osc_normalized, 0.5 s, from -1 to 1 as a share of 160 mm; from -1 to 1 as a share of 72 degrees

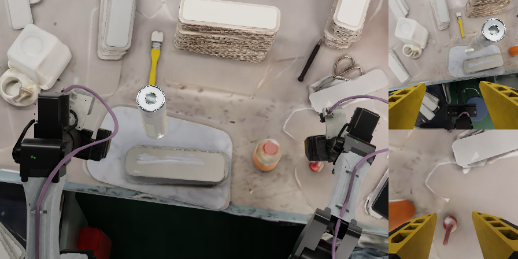R 468 -268 63, 32 22 -92, 39 -92 -7, 61. L 277 281 297, 47 2 -88, 2 -100 -2, 94. Camera -16 -40 1476, 29 7 -95, 26 -96 1

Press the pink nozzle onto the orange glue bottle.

[-0.066, 0.014, 0.085, -0.121, 0.167, -0.055, -0.31, 0.000, 0.000, 0.000, 0.000, 0.000, 0.000, -1.00]
